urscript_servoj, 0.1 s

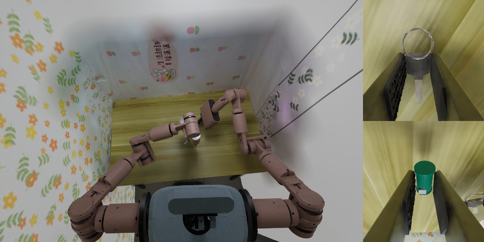R joints -43 100 87 -64 24 111 101, 492 -65 81, -10 43 -90, -99 -14 4, 17. L joints -142 -114 161 -69 -44 103 -24, 400 -9 76, 0 -4 -100, -84 -55 2, 23. Camera 42 35 1172, 40 1 -92, -3 -100 -2
servoj([-0.7421, 1.7446, 1.5111, -1.1111, 0.4147, 1.9459, 1.7623]) # right
rq_move(201) # right
servoj([-2.4774, -1.9948, 2.8068, -1.2068, -0.7644, 1.8021, -0.4194]) # left
rq_move(184) # left

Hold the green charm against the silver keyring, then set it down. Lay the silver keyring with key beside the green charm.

servoj([-0.7138, 1.7376, 1.5266, -1.0427, 0.4278, 1.8989, 1.7016]) # right
rq_move(255) # right
servoj([-2.5290, -1.9638, 2.7768, -1.1299, -0.7461, 1.7039, -0.3959]) # left
rq_move(255) # left
